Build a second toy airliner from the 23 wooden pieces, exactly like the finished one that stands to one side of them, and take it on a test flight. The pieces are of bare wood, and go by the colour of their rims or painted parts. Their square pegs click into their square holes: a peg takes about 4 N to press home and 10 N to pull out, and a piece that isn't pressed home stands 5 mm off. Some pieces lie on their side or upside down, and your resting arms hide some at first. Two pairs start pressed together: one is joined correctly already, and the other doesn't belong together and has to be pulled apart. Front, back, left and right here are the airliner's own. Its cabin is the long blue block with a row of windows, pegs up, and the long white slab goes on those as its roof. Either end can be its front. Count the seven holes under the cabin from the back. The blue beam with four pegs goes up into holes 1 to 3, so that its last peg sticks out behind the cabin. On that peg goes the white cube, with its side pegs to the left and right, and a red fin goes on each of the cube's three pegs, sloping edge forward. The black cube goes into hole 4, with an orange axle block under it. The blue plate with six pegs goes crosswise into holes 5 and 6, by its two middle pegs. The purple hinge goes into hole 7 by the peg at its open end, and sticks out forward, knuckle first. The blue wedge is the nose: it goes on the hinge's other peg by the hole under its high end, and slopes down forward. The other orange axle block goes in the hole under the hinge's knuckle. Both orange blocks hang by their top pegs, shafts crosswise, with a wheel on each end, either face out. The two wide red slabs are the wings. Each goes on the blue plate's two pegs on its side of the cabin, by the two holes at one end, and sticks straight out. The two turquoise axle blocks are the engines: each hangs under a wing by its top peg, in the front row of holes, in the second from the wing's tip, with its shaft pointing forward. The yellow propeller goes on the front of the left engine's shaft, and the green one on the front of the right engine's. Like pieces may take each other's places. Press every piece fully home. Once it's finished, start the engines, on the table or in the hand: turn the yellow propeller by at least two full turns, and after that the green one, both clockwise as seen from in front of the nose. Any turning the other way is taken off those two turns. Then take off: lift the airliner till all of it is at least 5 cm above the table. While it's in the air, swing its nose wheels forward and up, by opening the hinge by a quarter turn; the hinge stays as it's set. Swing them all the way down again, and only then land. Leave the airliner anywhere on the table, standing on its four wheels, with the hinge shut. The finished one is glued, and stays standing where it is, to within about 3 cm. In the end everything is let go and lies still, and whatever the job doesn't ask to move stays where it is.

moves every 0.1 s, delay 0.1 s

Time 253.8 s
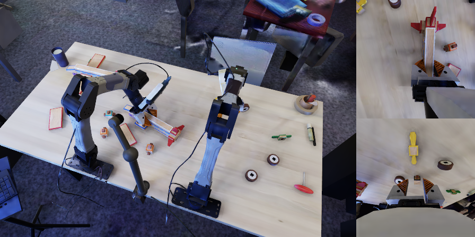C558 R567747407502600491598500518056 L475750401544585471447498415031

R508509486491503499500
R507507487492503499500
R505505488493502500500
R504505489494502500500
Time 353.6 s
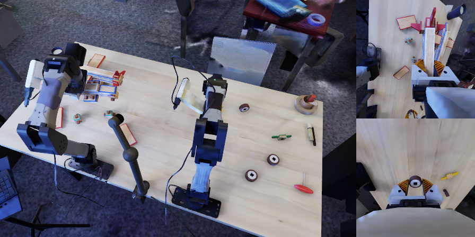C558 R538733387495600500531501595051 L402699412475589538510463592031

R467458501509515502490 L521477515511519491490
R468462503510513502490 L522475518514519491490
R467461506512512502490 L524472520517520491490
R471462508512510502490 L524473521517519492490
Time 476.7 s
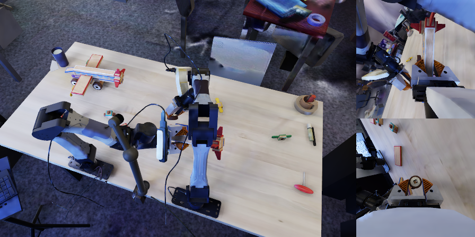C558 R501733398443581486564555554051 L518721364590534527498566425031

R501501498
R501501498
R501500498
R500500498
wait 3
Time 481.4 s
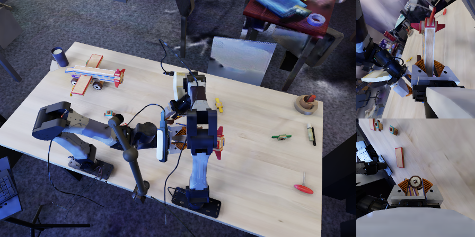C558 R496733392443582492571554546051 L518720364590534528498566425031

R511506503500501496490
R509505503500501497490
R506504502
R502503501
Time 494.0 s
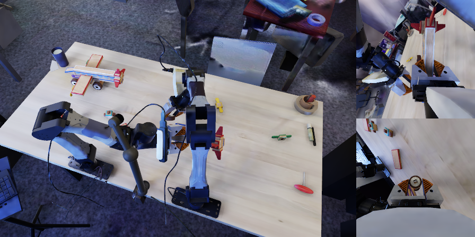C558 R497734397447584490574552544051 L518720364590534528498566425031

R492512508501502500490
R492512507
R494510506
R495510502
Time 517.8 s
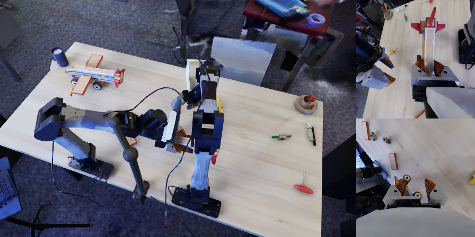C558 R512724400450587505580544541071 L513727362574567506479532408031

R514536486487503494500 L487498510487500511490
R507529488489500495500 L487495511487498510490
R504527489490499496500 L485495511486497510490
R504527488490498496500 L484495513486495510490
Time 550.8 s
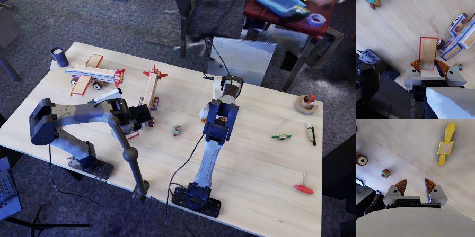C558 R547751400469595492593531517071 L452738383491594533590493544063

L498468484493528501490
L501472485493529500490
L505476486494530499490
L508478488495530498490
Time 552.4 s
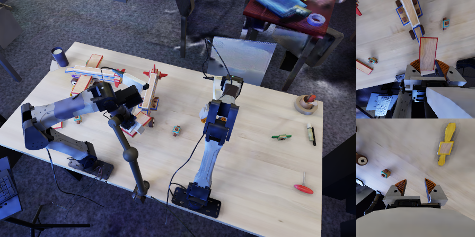C558 R547751400469595492593531517071 L459720376514598516581498442063

L533491503501531492490
L534492505501531492490
L536493506501530491490
L537494507502530491490
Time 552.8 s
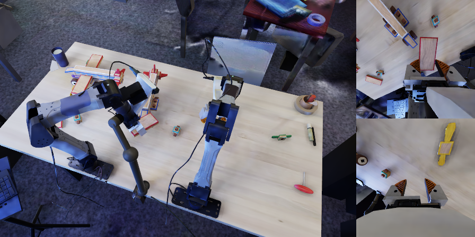C558 R547751400469595492593531517071 L464721377517598512562498422063

L538496508502531490490
L539496509502531490490
L540498510502531489490
L542499511502531489490
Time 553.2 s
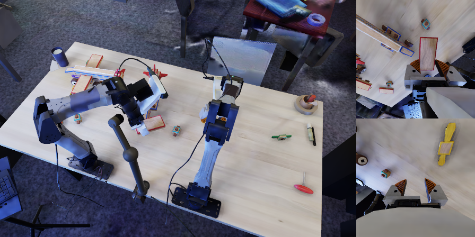C558 R547751400469595492593531517071 L471723380520598506538498408063

L542502512502531488490
L543503514502531488490
L543506515502531487490
L544508516502531487490
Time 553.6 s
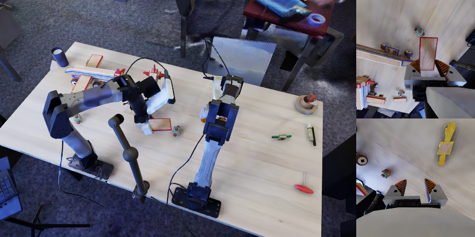C558 R547751400469595492593531517071 L478728383522598500512497401063

L543511516502529486490
L543513516502528486490
L535505511501521487490
L533505509501518487490
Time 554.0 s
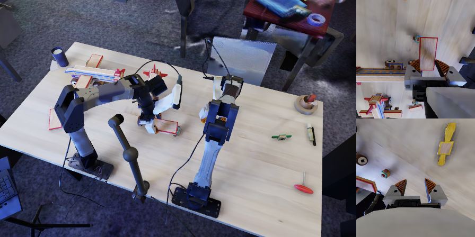C558 R547751400469595492593531517071 L484736388524597494486497401063

L530504508501515487490
L529506507501514487490
L525504505500510489490
L521504502499507490490
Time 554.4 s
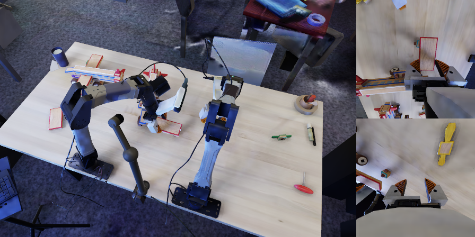C558 R547751400469595492593531517071 L488740391527596493473500404063

L518505499498505491490
L515507498497504492490
L514509497497503493490
L513508497497503493490
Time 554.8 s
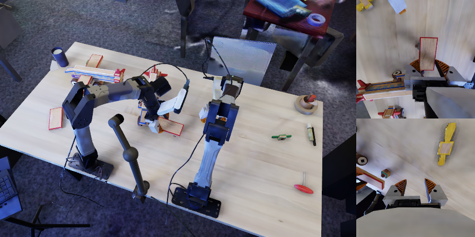C558 R547751400469595492593531517071 L490742392529596493469502405063

L514507497497503493490
L514507497497503493490
L513505497497502493490
L512503496497502493490
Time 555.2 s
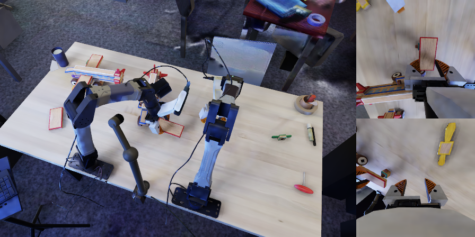C558 R547751400469595492593531517071 L490745392529595492467502406063

L512500496497501493490
L513498496497501493490
L512498496496501494490
L512497496496501494490
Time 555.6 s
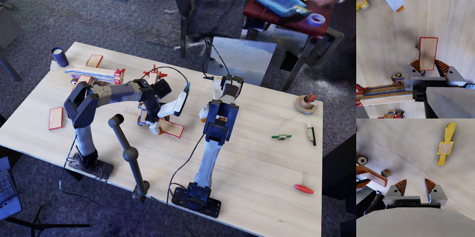C558 R547751400469595492593531517071 L491746393530595493467503406063

L510498496497501495490
L508498497498501496490
L505498498499500497490
L502499499
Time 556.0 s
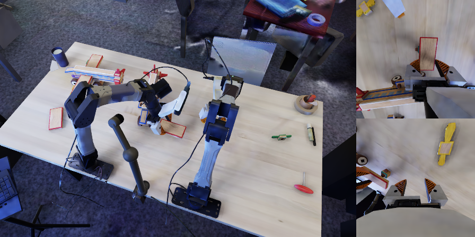C558 R547751400469595492593531517071 L493746392534594490466502406063

hold
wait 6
L501500506
L503500512
L503500511
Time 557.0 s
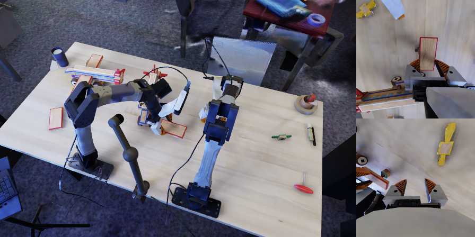C558 R547751400469595492593531517071 L494746392534593489467501406063

L506499513
L507496512500501500490
L508495514
L506496511
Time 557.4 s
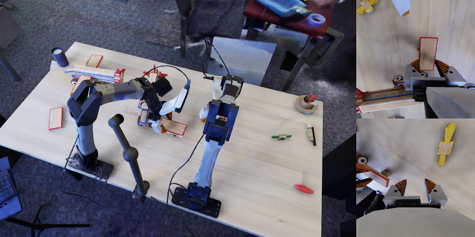C558 R547751400469595492593531517071 L494747395534594489468501405063

L505497508
L505497506
L506497509
L506497510
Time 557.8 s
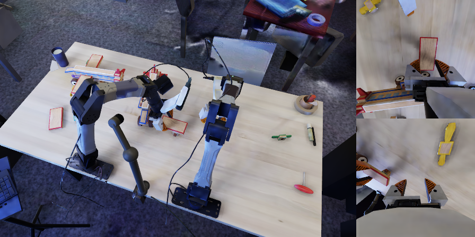C558 R547751400469595492593531517071 L495747398533594489468501405063

L505497508
L504497504
L504496502
L504496501
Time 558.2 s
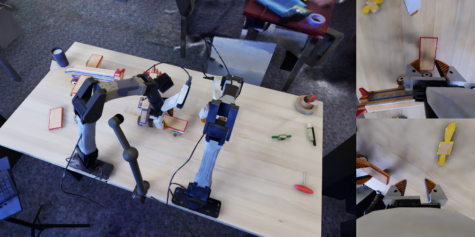C558 R547751400469595492593531517071 L495747400533594490468501405063

L504496501
L504496501
L504497501
L502499500
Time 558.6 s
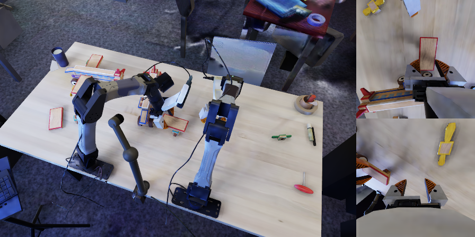C558 R547751400469595492593531517071 L496746400534594489467501405063

hold
hold
hold
hold
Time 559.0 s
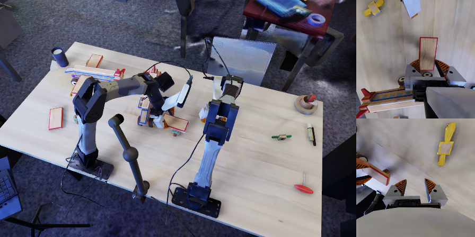C558 R547751400469595492593531517071 L496746400534593489467501406063

hold
L501501500
L501502499500500501490
L501502499
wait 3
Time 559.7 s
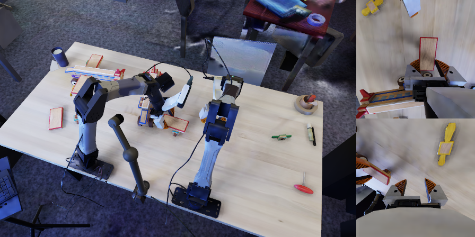C558 R547751400469595492593531517071 L496747400533594488467500406063

hold
L500499500
L501500500
L500500499
hold
hold
hold
L501500499500500500490
L501501498
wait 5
L500503500499501501490
L499506499
L499506499
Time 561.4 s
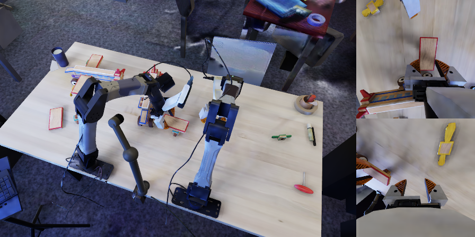C558 R547751400469595492593531517071 L497747400533594488467500406063

L499508499498501502490
L498510499498501502490
L499509499498501502490
L499509499
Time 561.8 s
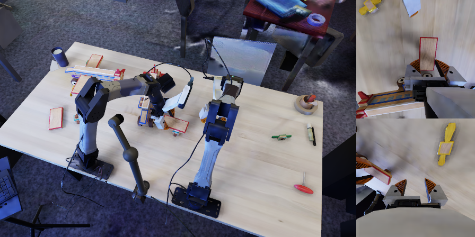C558 R547751400469595492593531517071 L496748400532594487467498406063

L500508500500501499490
L498510500500501500490
L496512499500501502490
L494512500
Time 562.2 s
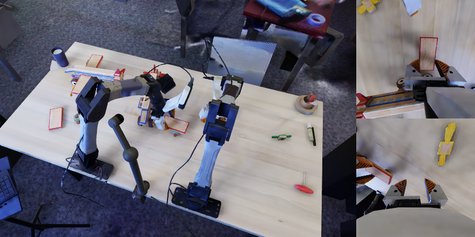C558 R547751400469595492593531517071 L497749400532594487467498406063

L492514499500501504490
L490516499500500505490
L489517499500500505490
L487518499500500506490
L486519499500501507490
L485519498500501508490
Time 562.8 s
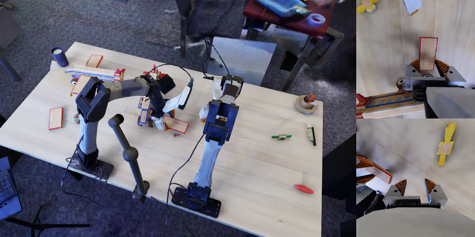C558 R547751400469595492593531517071 L497750400532594487467499406063

L483520498500500509490
L481522498499500510490
L481522497499500510490
L500500500500500500490
hold
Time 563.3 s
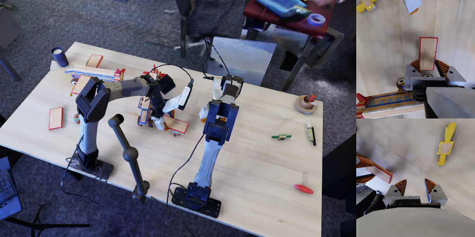C558 R547751400469595492593531517071 L496750400532594488467499406063

hold
L499501501
R503496509502499498486 L498487503501499500490
R505492518504498496486 L496473504
R510491528506498494492 L494464502496494498490
R512496531506498492500 L492458499491490495490
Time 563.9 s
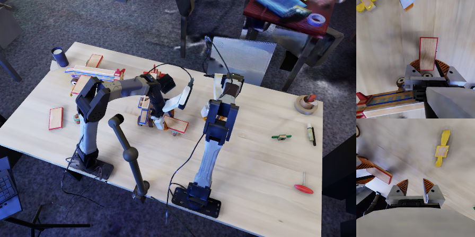C558 R549748404471596496594529518058 L496748400531594488467498406063

R513503529505499491500 L488458492485486494490
R515507529504500490500 L485457488481484492490
R519509532505501489500 L488456485479484491490
R522508536507502488500 L490456481478484490490
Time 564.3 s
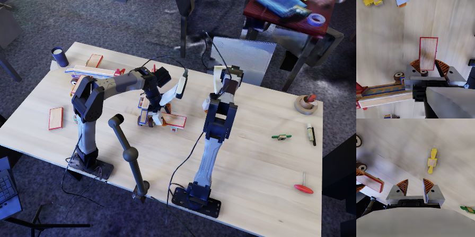C558 R552747414478597503595521522058 L493740400535592481480488403063

R524511536507503488500 L491456479477484489490
R526513536508503487500 L491456478477484489490
R524520534507504488500 L491458478476484489490
R522527530507504489500 L490461476475485490490
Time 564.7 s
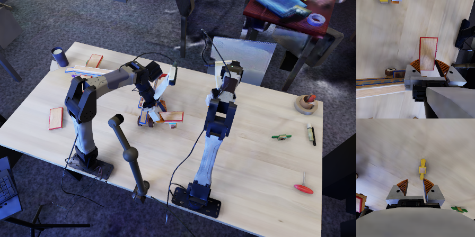C558 R558748423487599511597510522058 L490730397546584471494471405063

R516522523505503492500 L490465474474485490490
R511516516504502494500 L489466474473486491490
R507512509502502496500 L490466474473486490490
R505511506500502497500 L492464476474486489490
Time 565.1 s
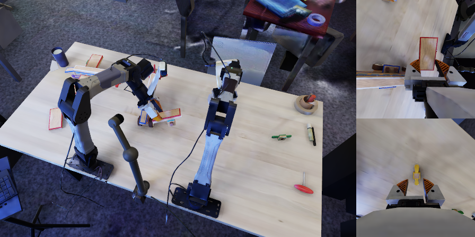C558 R561752428493599516598504520058 L487723392556574463506452413063

R504511504 L492465477474486489490
R503511503 L493466479475487489490
R502508504 L496471483480490490490
R502504504 L497474485481491491490
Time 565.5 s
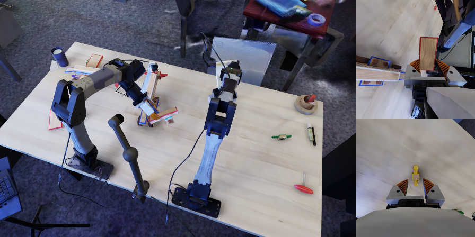C558 R562754429494599515598503519058 L485717388566562457513434426063

R501500503 L497475486482492491490
R502499502 L496476487483491491490
R501498502 L496477489486493492490
L496477490486493492490
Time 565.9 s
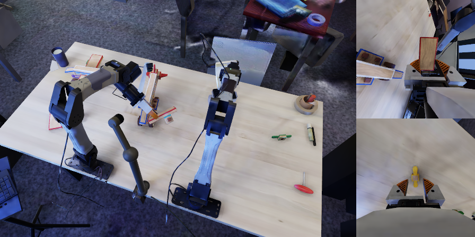C558 R562755429496599515598502519058 L484714386571553454516424438063

L497477491485493491490
L495478490483492491490
L496479491486493492490
L498480493490495492490
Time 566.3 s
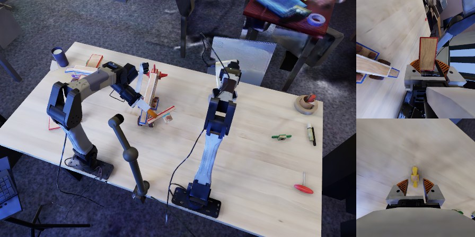C558 R562754430496599516598501519058 L483712384576546453518417448063

L499481494493496493490
L499483495495497493490
L499485496496498494490
L499486497497498494490
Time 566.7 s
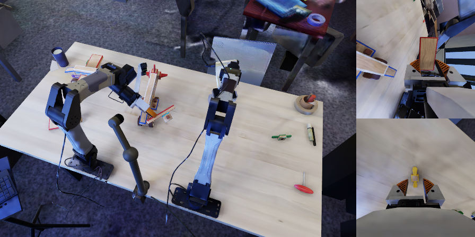C558 R562754430496599516598501519058 L482711384578542453518414452063

L499488497498499495490
L499492496498499497490
L499496497
hold
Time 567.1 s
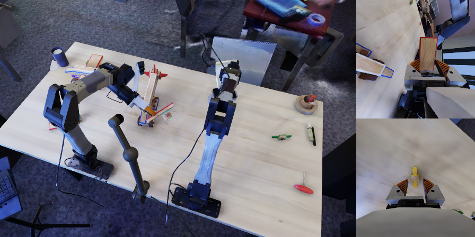C558 R562754430496599515598501519058 L482707383580538453514412454063

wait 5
R499504501
R499507502
R499509502501499500500
R499511503
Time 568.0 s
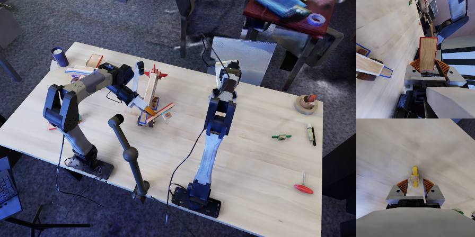C558 R562755430496599515598501519058 L482707383580537453514412455063

R498512503
R498514502
R498514501
R497513500
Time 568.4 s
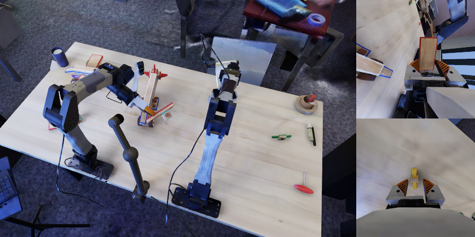C558 R563756431496599517598501519058 L482707383580537453514412455063

R497510499
R497508499
R497507499
R497507498
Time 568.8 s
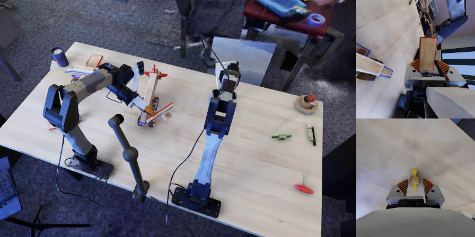C558 R563758431496599517598501519058 L482707383580537453514412455063

R496505498
R497503500
R498499501
R500498502
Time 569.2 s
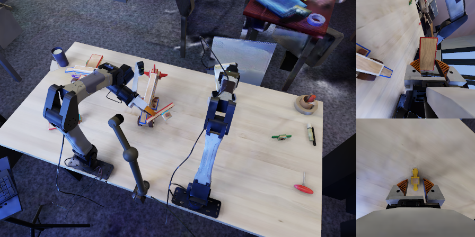C558 R562760430496599515598501519058 L482707383580537453514412455063

hold
hold
hold
R500499500500500500460
R500498500500500500460
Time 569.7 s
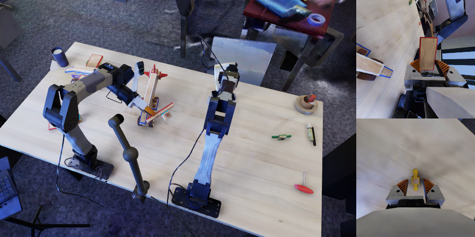C558 R562760431496599516598501519049 L482707383580537453514412454063

R500499500500500500461
R500499500500500500470
R500499500500500500470
R500499500500500500470
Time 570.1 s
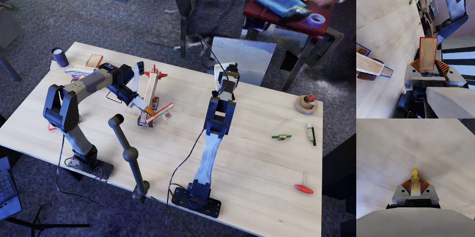C558 R562760431496599516598501519030 L482707383580537453514412454063

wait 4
R499487500501499500490
R498474500501498500490
R492455501503492497490
R486440501506486494490
R478432496506480492490
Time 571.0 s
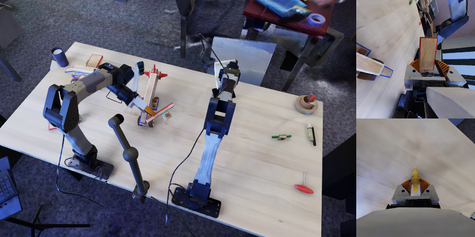C558 R561754431496599516598501522030 L482707383580537453514412454063

R473422492508476490490
R475416491510475488490
R477417488511475488490
R478424484510475487490
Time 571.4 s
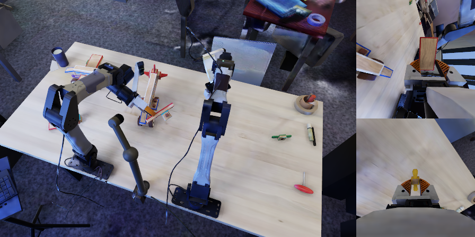C558 R552736430497598521590493543030 L482707383580537453514412454063

R478432481509475487490
R477439478508475487490
R476442475507474488490
R477447472507474488490
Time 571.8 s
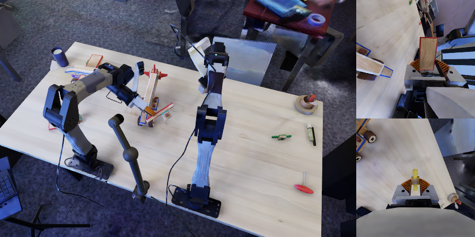C558 R543717426499595531575480563030 L482707383580537453514412454063

R477451470507475488490
R477455468507475488490
R476458467506474488490
R476463467506474488490
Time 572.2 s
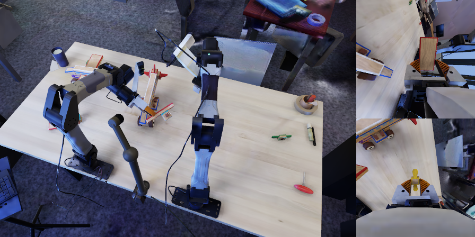C558 R534702419498593537554469579030 L482707383580537453514412454063

R477468466506474488490
R479473465505475489490
R480475466506476490490
R481478468506477490490
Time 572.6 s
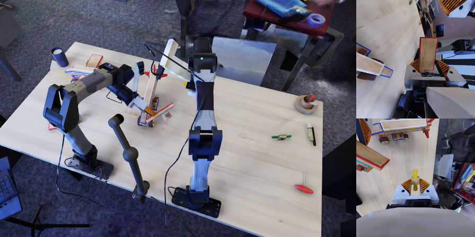C558 R525693409495591542529461588030 L482707383580537453514412454063

R480481468505477491490
R479484468505476491490
R479487467505476492490
R478491465505475493490
